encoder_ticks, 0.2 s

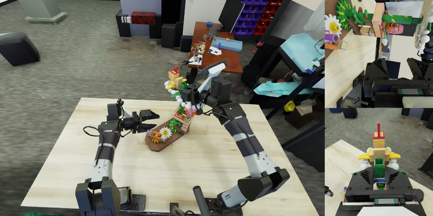R joints 19 94 105 -30 -18 -5, 465 -23 390, 75 59 -30, 61 -79 -2, 26. L joints 8 78 68 -40 70 -41, 329 118 284, 36 -90 -25, 8 -24 97, 57. Camera -58 76 865, 63 1 -78, 4 -100 2
2268,3114,3238,1712,1846,1993,26,2143,2934,2825,1593,2850,1579,57

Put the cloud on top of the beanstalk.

2266,3093,3239,1739,1839,1990,0,2143,2934,2825,1593,2850,1579,58
